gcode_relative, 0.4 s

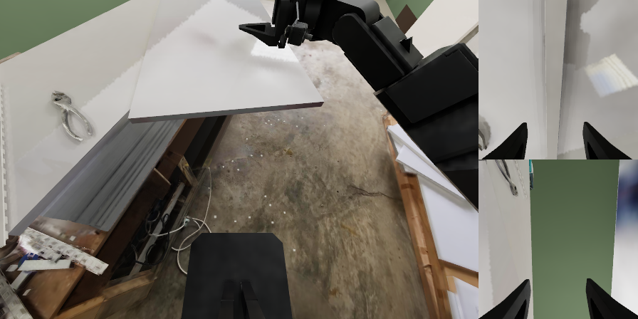R 632 10 396, 0 100 -1, -1 1 100, 47. L 414 574 274, 13 -1 -99, -62 78 -9, 47. Base. Camera 222 27 513, 50 -3 -87, 0 -100 3

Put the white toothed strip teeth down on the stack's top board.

T1 G91 G1 X0.0 Y0.0 Z0.0 A0.0 B0.0 C0.0 S48.3
T2 G91 G1 X0.7 Y-1.5 Z7.9 A0.2 B-1.8 C-0.5 S48.1
